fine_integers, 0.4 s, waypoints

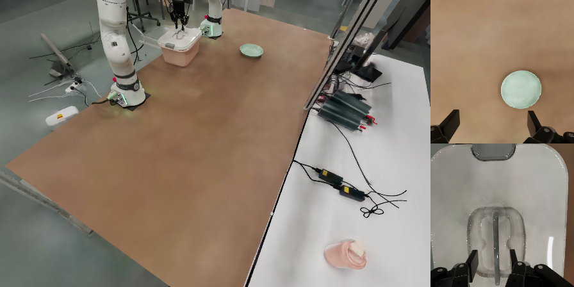R -32 52 213, -1 -2 -100, 99 14 -1, 45. L 542 520 420, -8 -3 -100, -6 -100 4, 88. Camera 856 -1156 868, -24 55 -80, 88 47 6
-3203,5230,21253,20614,23620,-329,4541,54206,52028,41982,31036,-891,-1276,8800

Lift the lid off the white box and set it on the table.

-3160,5319,18815,20692,23696,-103,4543,54206,52027,41984,31036,-891,-1275,8800
